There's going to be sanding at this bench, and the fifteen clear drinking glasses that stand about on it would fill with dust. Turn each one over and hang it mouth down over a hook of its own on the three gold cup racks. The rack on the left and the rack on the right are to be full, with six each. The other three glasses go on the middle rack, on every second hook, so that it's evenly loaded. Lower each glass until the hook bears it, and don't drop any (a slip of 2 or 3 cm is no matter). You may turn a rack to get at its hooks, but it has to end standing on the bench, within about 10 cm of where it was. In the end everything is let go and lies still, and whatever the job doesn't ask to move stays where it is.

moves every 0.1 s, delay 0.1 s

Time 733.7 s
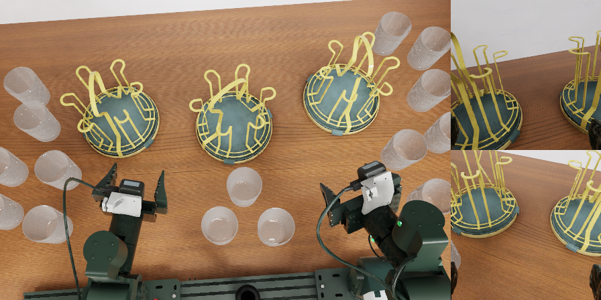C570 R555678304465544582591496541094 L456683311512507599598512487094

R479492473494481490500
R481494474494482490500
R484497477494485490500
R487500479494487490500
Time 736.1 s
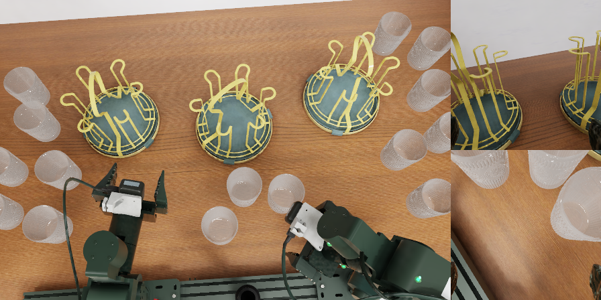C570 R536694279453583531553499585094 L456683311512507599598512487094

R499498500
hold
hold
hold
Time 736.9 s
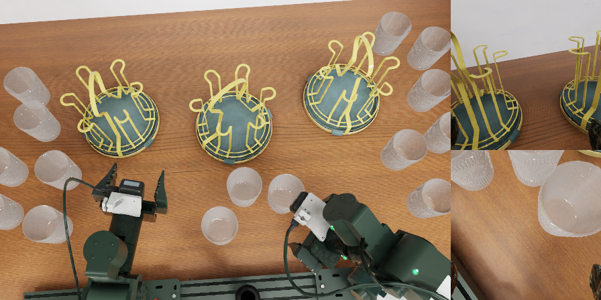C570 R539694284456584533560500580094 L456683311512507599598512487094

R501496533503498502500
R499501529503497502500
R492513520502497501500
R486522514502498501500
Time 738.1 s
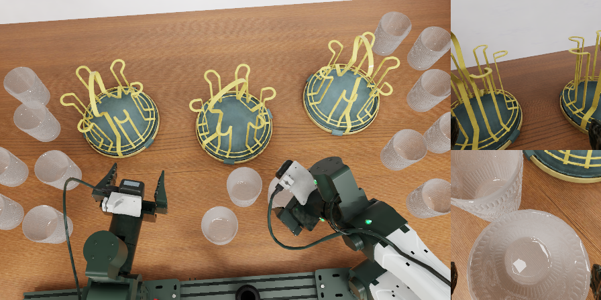C570 R532706302454580537562499579094 L456683311512507599598512487094

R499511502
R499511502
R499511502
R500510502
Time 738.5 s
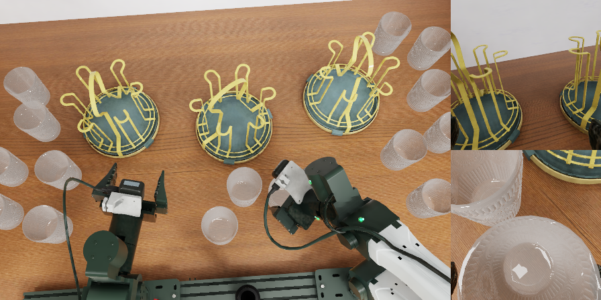C570 R531709303454580537562499578094 L456683311512507599598512487094

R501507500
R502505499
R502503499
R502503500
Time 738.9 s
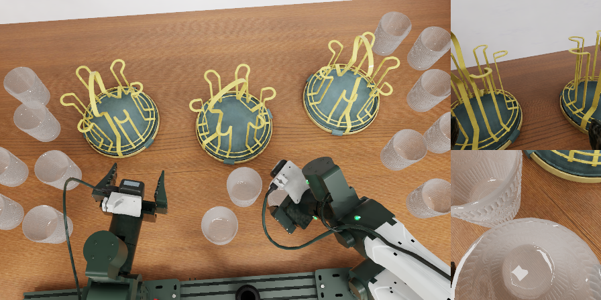C570 R530710303454581537562500578094 L456683311512507599598512487094

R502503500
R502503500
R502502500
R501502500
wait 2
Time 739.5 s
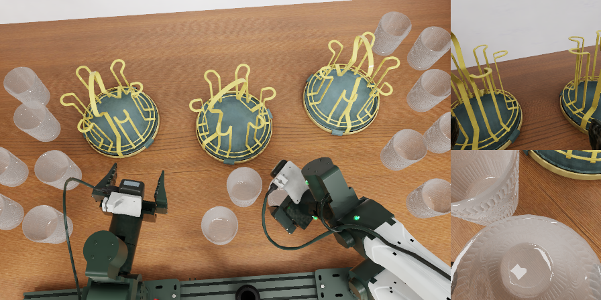C570 R531711303455581537563499578094 L456683311512507599598512487094

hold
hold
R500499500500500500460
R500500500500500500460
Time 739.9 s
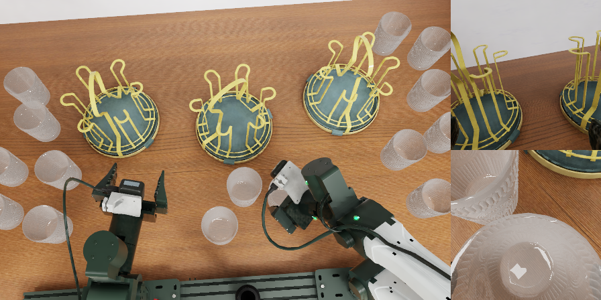C570 R531711303456581538563498577076 L456683311512507599598512487094

R500500499499500500460
R500500499499499500460
R500499500500499500460
R499484500 L496494507496499500500
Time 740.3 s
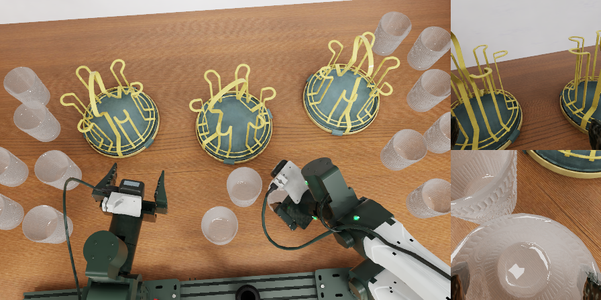C570 R531711303456581538564499577076 L456683311512507599598512487094

R499469500 L491487515493498499500
R497467503 L492483513495498499500
R493454510505501507490 L495476512498499499500
R491443512505502511490 L496476512498500499500
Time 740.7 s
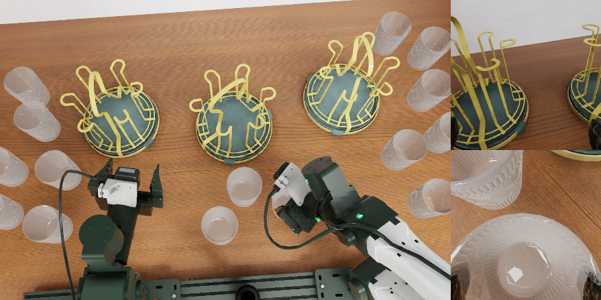C570 R533708300460586532564501577076 L453684315509519598599510489094

R490436512504503513490 L493475515497499498500
R489433513502505518490 L492474517497499498500
R490433511499507522490 L493475518496499498500
R490444508499505520490 L495478513498499498500
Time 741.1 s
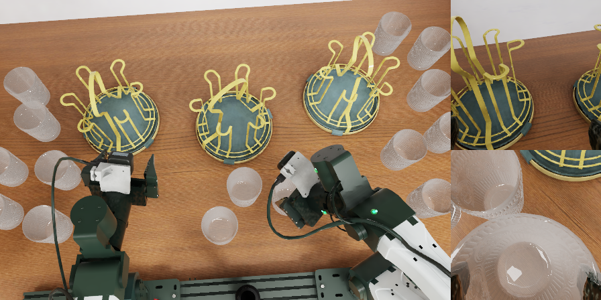C570 R533696302455583532567508574076 L450681319506527596599508492094

R489444506498505522490 L495477513497498498500
R489442505496506524490 L493475514496498498500
R490437506495507527490 L489472518495496498500
R489434506495507529490 L488474519494496498500
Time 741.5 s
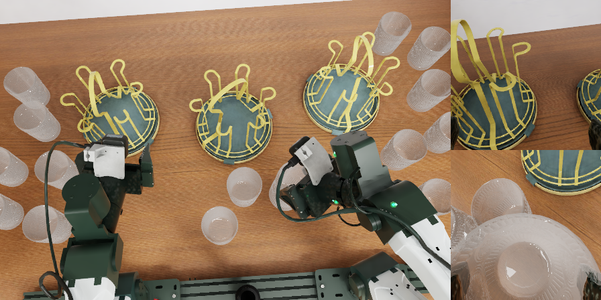C570 R532685303445577531571524566076 L448677323504535593600506493094

R488436504494507529490 L489477519494496498500
R488438503493507529490 L488478519493495498500
R488439503492507529490 L487477519494495498500
R490440504492507529490 L486476519494494498500
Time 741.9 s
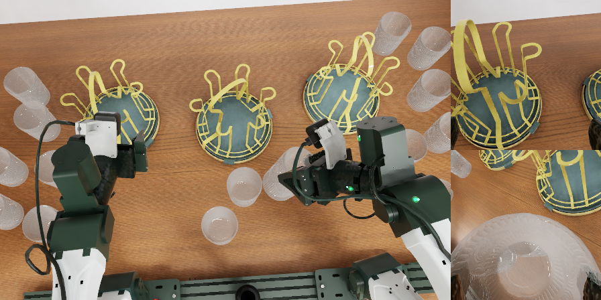C570 R530671306432566532570546554076 L445675329503548588600503495094

R489441505491506529490 L485478519493494498500
R489441508492506529490 L485479520493493499500
R488442511491506529490 L484479521493493499500
R489444512490507529490 L484479520493493499500
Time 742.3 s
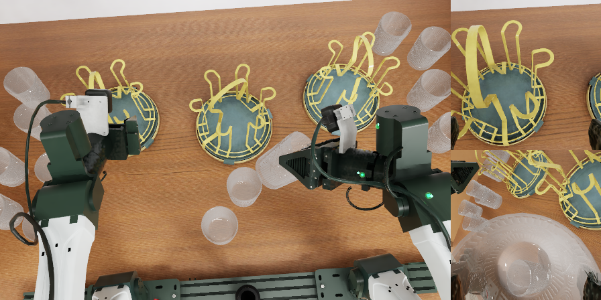C570 R528660310421551535562567541076 L442672334500560580600501499094

R488449516489507528490 L483480521493493499500
R488454519488507528490 L483480522493493499500
R488464522485507527490 L482482523493493499500
R487476523482506527490 L482483524493493499500
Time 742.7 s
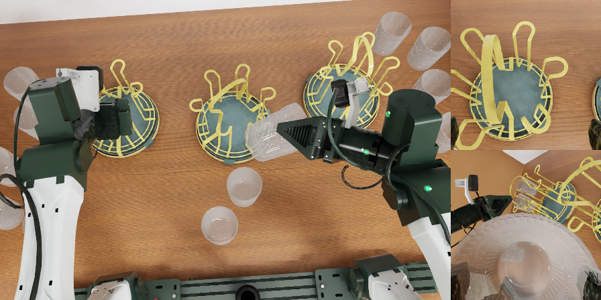C570 R525646319414531541545583533076 L438669340498570571600500504094

R486490526480506526490 L481486526493493500500
R485497529478506525490 L480489527493493500500
R482499531478507524490 L481499525494493500500
R483499533480508522490 L483506522495494500500
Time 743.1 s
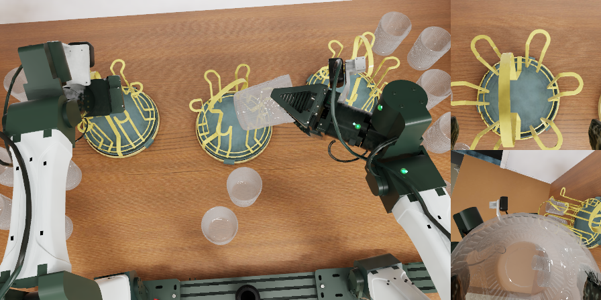C570 R520642330411512544523595520076 L434668347495579562600499508094

R488499527484508517490 L488508515496495500500
R490498524487507512490 L491506511499496500500
R490494521492506509490 L492503508501497500500
R490490519497505507490 L493502507503497501500
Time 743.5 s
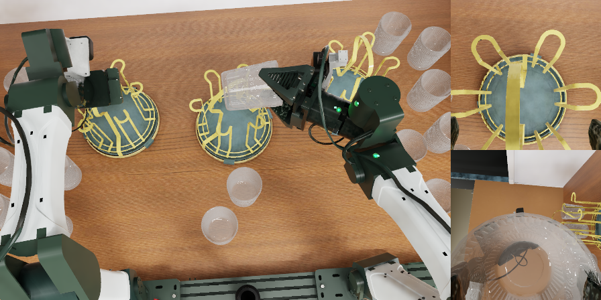C570 R514646339413507548508600501076 L431672351494582557599499511094

R492484517500504506490 L494503507502497501500
R494478515503503505490 L495507504
R495474513505503505490 L495509502
R495470511507502505490 L496509502
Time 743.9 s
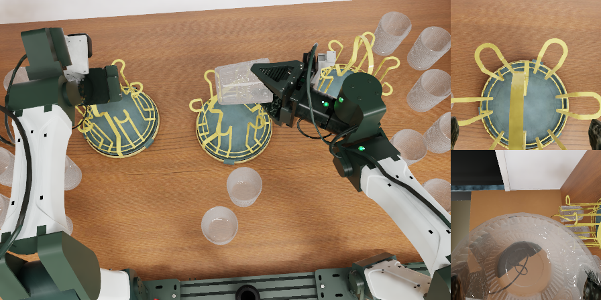C570 R511650343414508550506600494076 L431672353493581558599500512094

R495469510507502505490 L496509502
R494470511506502504490 L496509503
R494470511506502504490 L496509502
R496470509507502504490 L496508502
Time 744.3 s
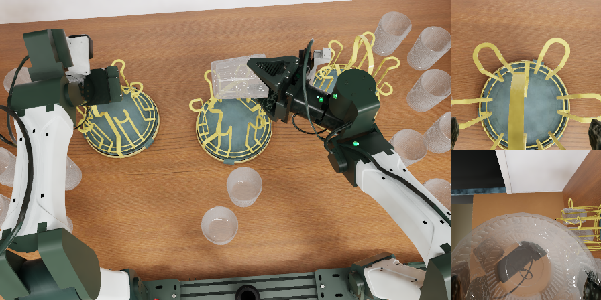C570 R510649345414507551505600493076 L431674354493581558599500512094

R499471506508502504490 L496506501
R500471504508501503490 L496504501
R500471503507501503490 L496504501
R499472503507501503490 L496504501
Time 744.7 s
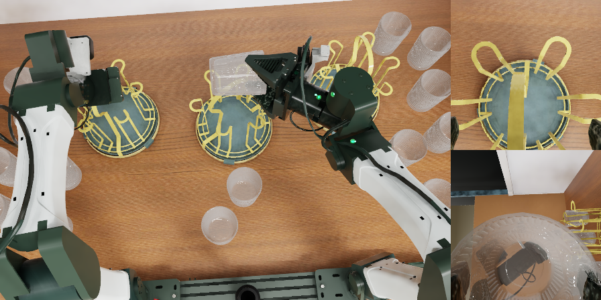C570 R509649346414506551504600494076 L431675354493581558599500512094

R500472503507501503490 L496504501
R500477502506501502490 L497504500
R500485501504500502490 L497502500
R500491500 L498501500
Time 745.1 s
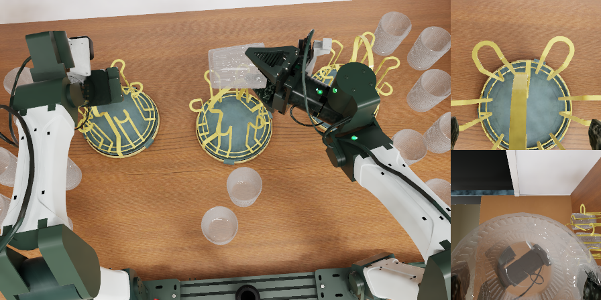C570 R509643347415502552502600498076 L430676354492581558599500513094

R500494499
R500497499
R500498499
R500498499
R500498499 L500500500500500500460
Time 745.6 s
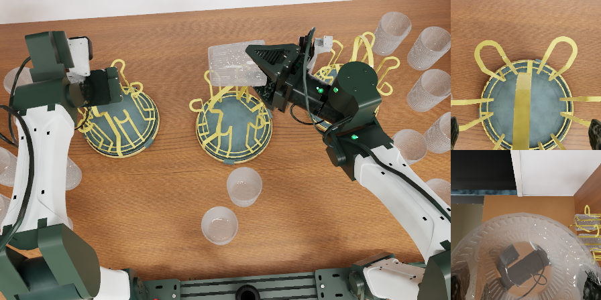C570 R509643347415501552501600499076 L430676354492581558599500514094

R500498499 L500500500500500500460
R500498499 L500499500500500500460
L500500500500500500460
L500500500500500500460
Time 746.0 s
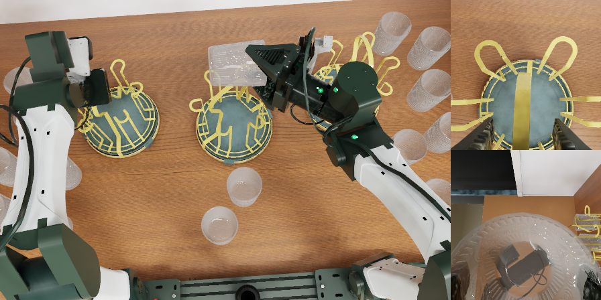C570 R509642347415501552501600499076 L430676354492581558599500514033

L500500500500500500477
L501500500500501500495
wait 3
L500500500500493500496
L499500499500485500496
L499500499500478500496
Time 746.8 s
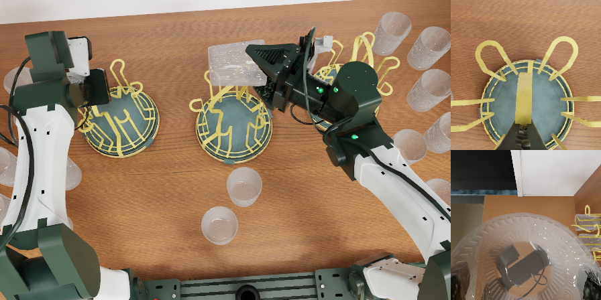C570 R509642347415501552501600499076 L429676354491581558599500516005

L499500498500474500496
L499500498500472499496
L497499497500471499496
L497499498500471499496
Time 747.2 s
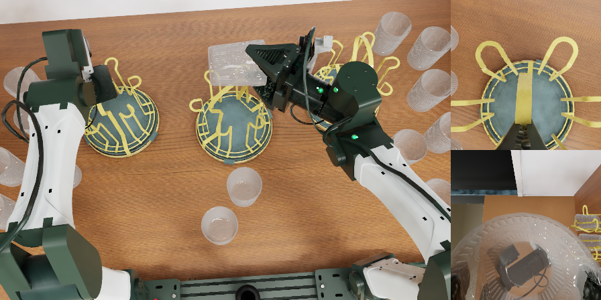C570 R509642347415501552501600499076 L430676354477581554592500540005

L497499497500470499496
L497499497501470500496
L497499498501470500496
L497499498501470500496
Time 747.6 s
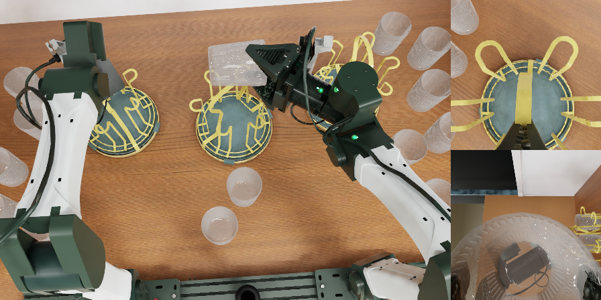C570 R509642347415501552501600499076 L430676353465581546580500560005

L497499499502471500496
L497499498502471500496
L498499498502471500497
L500499499502472501496
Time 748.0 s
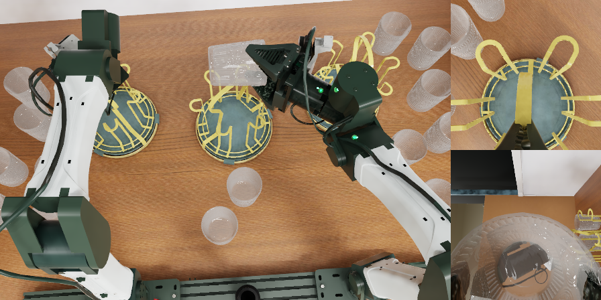C570 R509642347415501552501600499076 L430676353453582533558501581005

L500499500503472501496
L500499500503480501496
L500499501503488501496
L501499501503493501496
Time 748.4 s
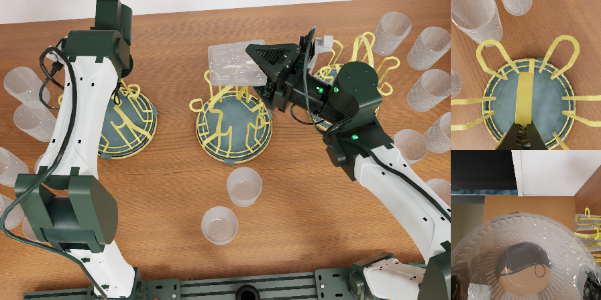C570 R509642347415501552501600499076 L429676352448582523541501591005

L502499501502496501496
L502499502501497501496
L502499502
L502499502
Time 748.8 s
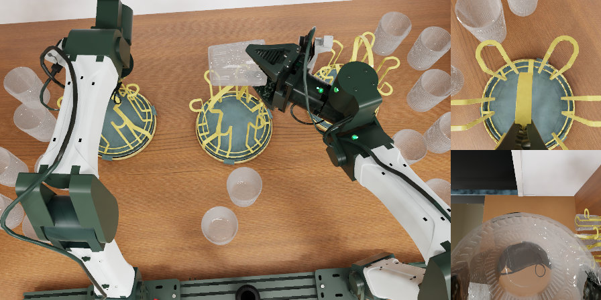C570 R509642347415501552501600499076 L429676352447582521538501593005

L502499502
L502500501
L501500501
L501500501
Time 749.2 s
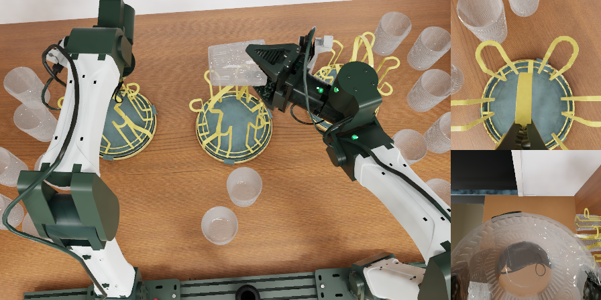C570 R509642347415501552501600499076 L429676352446581521536500593005

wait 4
L500500501500501500540
L500500501500501500540
L500499500500501500540
L499497498501500500540
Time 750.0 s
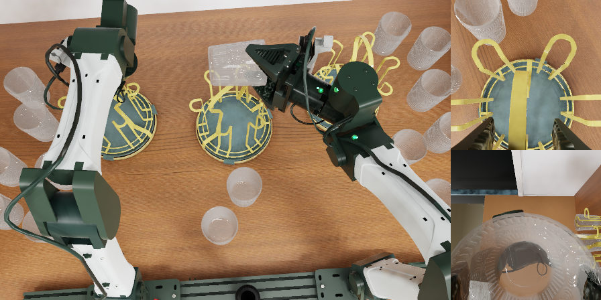C570 R509642347415501552501600499076 L430677353446581521537501593051

L499497498501500500540
L499497498500500500522
L499497497500500500507
L499497498
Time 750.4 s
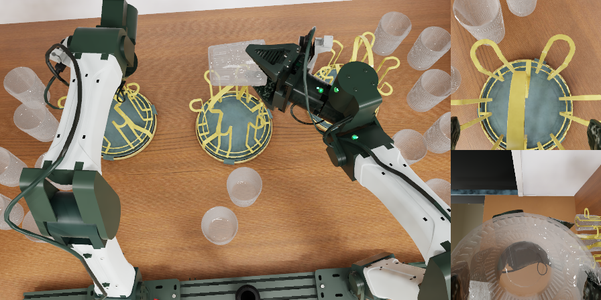C570 R509642347415501552501600499076 L430677353446581521537500593092

L499497498
L499497498
L499497498
L507481493502502497500
L515465488503504494500
L523458490509508488500
L530457495516511483500
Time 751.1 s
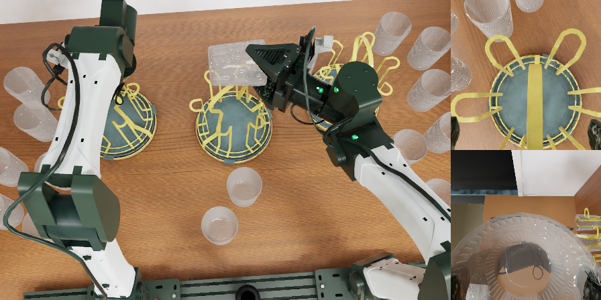C570 R509642347415501552501600499076 L431673349447583520538502592093

L532466494516513480500
L534478492512515479500
L534488492509516479500
L534492493509517479500
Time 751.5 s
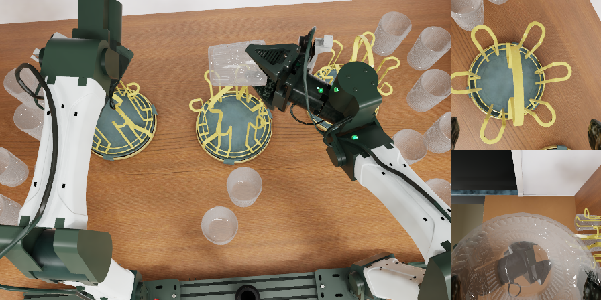C570 R509642347415501552501600499076 L440660347467585542547476585093

L533491493510517478500
L532489492511517478500
L530488492511516478500
L531488492510517478500
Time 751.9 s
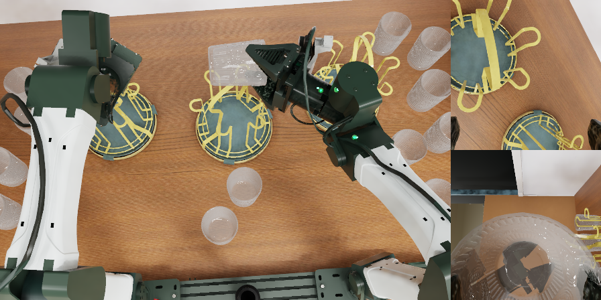C570 R509642347415501552501600499076 L448656344491582556551455573093

L532489492510518478500
L533489492511518478500
L533488492511518478500
L533487491511518477500
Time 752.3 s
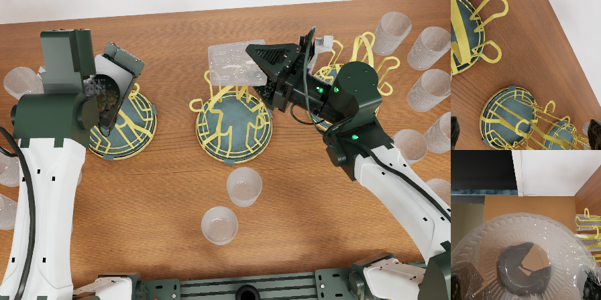C570 R509642347415501552501600499076 L456653343514574566550437559093

L532487491511518477500
L533487490511518478500
L533486489511518478500
L533486488511518477500
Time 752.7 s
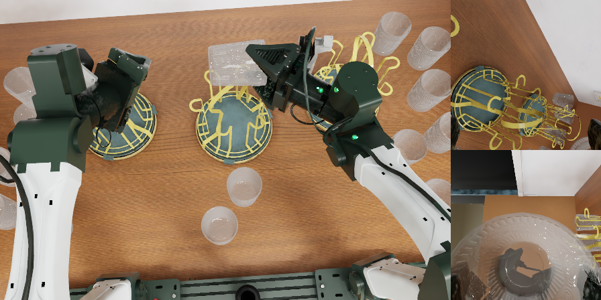C570 R509642347415501552501600499076 L464649341537559572544421542093

L533486487510518477500
L533486486509518477500
L534486487509518477500
L534486487508518477500
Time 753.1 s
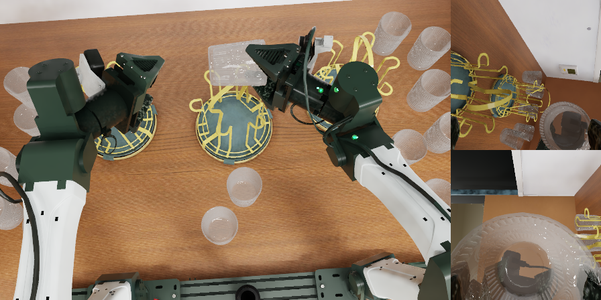C570 R509642347415501552501600499076 L471646340555540573535409524093

L536489487506518477500
L538491487505518477500
L542495491504519478500
L542499495502519479500
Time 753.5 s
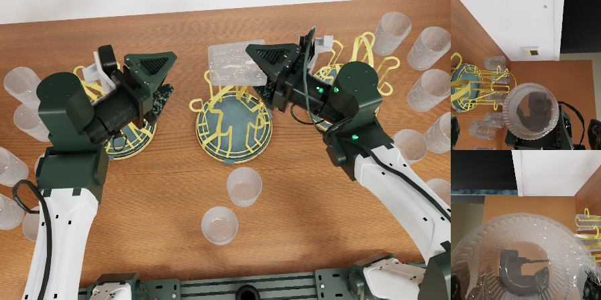C570 R509642347415501552501600499076 L480640340570514570518402503093

L530506497497515485500
L525518503490510490500
L523516506491507494500
L523511508495505496500
